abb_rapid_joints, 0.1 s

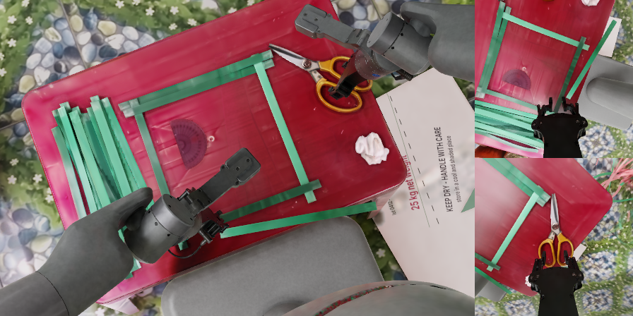R joints 56 44 -104 -71 73 35 3, 419 -252 49, 17 13 -98, 63 -78 1, 47. L joints -49 37 104 -97 -54 41 6, 281 62 68, 11 -30 -95, -93 -37 1, 25. Camera 164 55 1179, 16 -6 -98, -36 -93 0
T_ROB_R: MoveAbsJ [55.9,44.2,-103.5,-70.6,72.7,34.8,2.7], vmax, fine, tool0;
T_ROB_R: g_MoveTo 46.7;
T_ROB_L: MoveAbsJ [-49.2,36.7,103.7,-96.8,-54.4,41.4,5.6], vmax, fine, tool0;
T_ROB_L: g_MoveTo 24.9;

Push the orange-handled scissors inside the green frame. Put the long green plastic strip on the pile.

T_ROB_R: MoveAbsJ [55.8,44.4,-103.6,-70.7,72.5,34.8,2.8], vmax, fine, tool0;
T_ROB_R: g_MoveTo 45.5;
T_ROB_L: MoveAbsJ [-52.2,32.7,108.2,-96.1,-49.0,40.5,-0.2], vmax, fine, tool0;
T_ROB_L: g_MoveTo 25.8;
